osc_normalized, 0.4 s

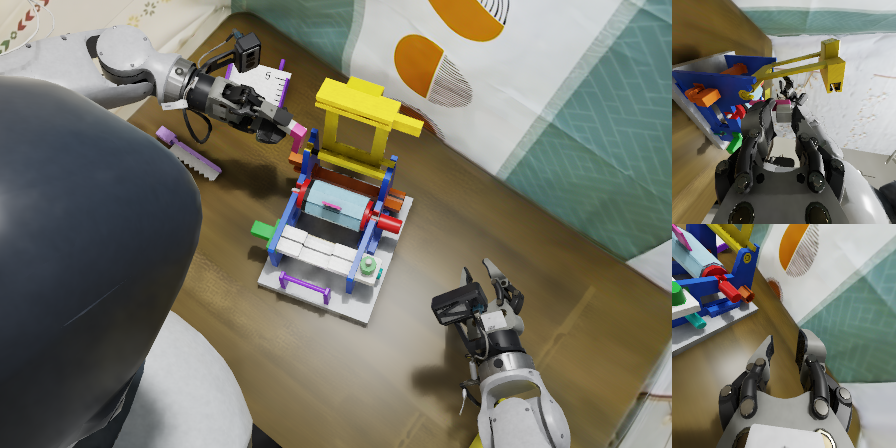R 454 -232 151, 73 64 -23, 66 -59 47, 31. L 468 129 215, 27 -95 -18, 7 -17 98, 20. Camera 113 -203 1105, 28 19 -94, 55 -83 0

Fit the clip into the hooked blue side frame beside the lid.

[0.000, 0.000, 0.000, 0.000, 0.000, 0.000, 0.48, 0.104, -0.023, 0.021, -0.187, 0.195, 0.226, 1.00]
